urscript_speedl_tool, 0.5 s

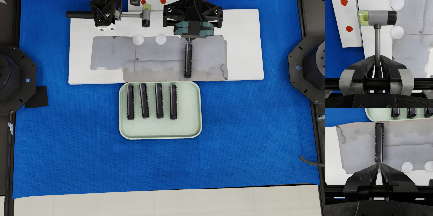R 76 841 358, -1 94 -35, -100 1 4, 2. L -126 850 431, 26 96 0, -4 1 -100, 9. Camera 925, 0 98 19, 100 0 0

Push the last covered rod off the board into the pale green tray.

speedl(in_tool([-0.002, -0.004, 0.011, 0.02, -0.01, 0.00]), a=5) # right
rq_move(248) # right
speedl(in_tool([-0.006, 0.002, -0.001, 0.00, 0.00, 0.00]), a=5) # left
rq_move(255) # left
